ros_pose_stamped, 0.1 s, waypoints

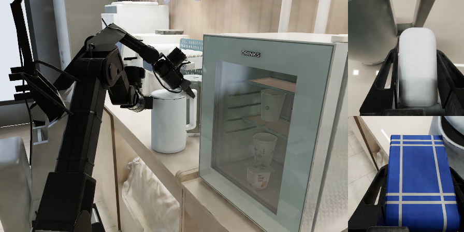R 323 187 197, 48 78 -39, 85 -52 -1, 52. L 543 210 206, 71 5 -70, 6 -100 0, 32. Camera -4 -720 494, 43 84 -33, 89 -45 1
right_pose: {position: {x: 0.3231, y: 0.1874, z: 0.1973}, orientation: {x: -0.729, y: -0.405, z: -0.480, w: 0.271}}
right_gripper: {position: 0.0520}
left_pose: {position: {x: 0.5430, y: 0.2096, z: 0.2062}, orientation: {x: -0.922, y: -0.029, z: -0.387, w: 0.012}}
left_gripper: {position: 0.0325}

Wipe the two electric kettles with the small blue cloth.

right_pose: {position: {x: 0.3442, y: 0.1773, z: 0.1921}, orientation: {x: -0.735, y: -0.405, z: -0.477, w: 0.261}}
right_gripper: {position: 0.0108}
left_pose: {position: {x: 0.5308, y: 0.2045, z: 0.1841}, orientation: {x: -0.937, y: -0.017, z: -0.349, w: 0.011}}
left_gripper: {position: 0.0000}
